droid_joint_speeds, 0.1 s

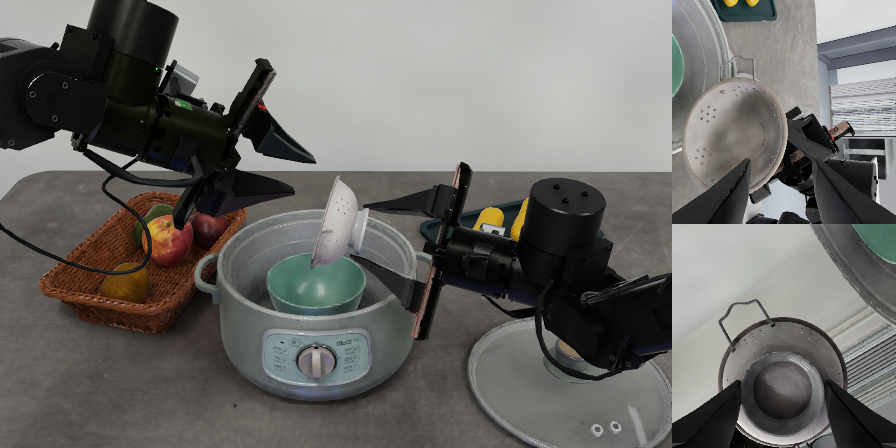R joints 29 63 21 47 -35 127, 252 -51 231, 47 88 2, -51 28 -81, 48. L joints -40 68 69 -31 23 -62, 240 21 304, 38 -79 -48, -5 -53 84, 34. Camera -331 -7 581, 86 -2 -50, -2 -100 0

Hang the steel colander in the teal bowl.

[-0.03, -0.01, 0.00, 0.01, -0.03, 0.01, 0.95, 0.00, 0.00, 0.00, 0.00, 0.00, 0.00, 0.61]
